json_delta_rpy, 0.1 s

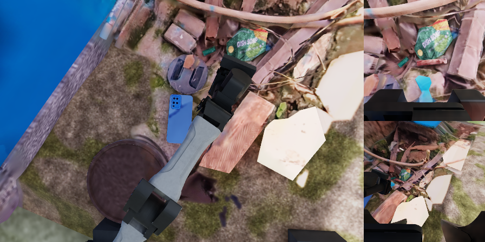R 336 -304 336, 72 0 -69, -1 -100 -1, 73. L 527 -32 18, 58 -19 -79, -39 -92 -6, 27. Camera 420 37 760, -1 9 -100, 0 -100 -9

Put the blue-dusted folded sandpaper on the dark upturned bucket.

{"left": {"position": {"x": -3.1, "y": 1.1, "z": 14.3}, "grip": 0.00}}
